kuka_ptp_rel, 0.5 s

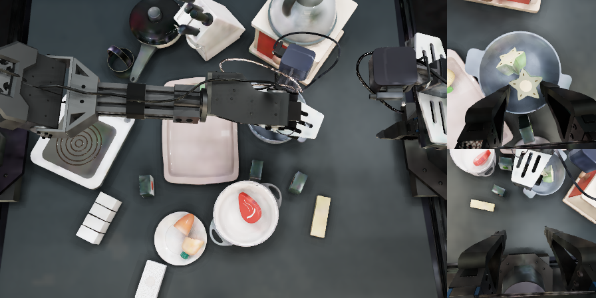R joints 5 -45 45 -4 68 6, 3 -256 213, 0 39 -92, 100 0 0, 54. L joints -1 49 -39 19 74 -72, 49 -118 56, 29 -15 -95, -39 -92 2, 43. Camera -200 -22 787, 26 0 -97, -1 -100 -1

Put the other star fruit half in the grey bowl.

L: PTP_REL {A1 0.07, A2 0.38, A3 -1.11, A4 -0.17, A5 0.77, A6 0.44}
L: GRIP(41.8)
